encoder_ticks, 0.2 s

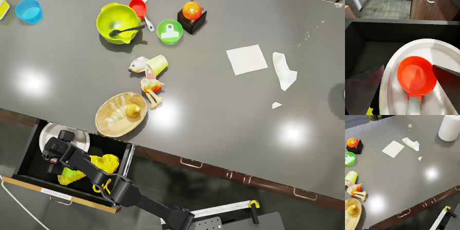R joints 48 144 103 0 -13 -11, 397 497 -73, 32 69 -64, 91 -42 1, 86. Camera 144 11 1011, 27 -6 -96, -22 -98 0
2594,3690,3222,2047,1900,1918,86

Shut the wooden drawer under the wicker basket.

2593,3690,3220,2051,1898,1918,86
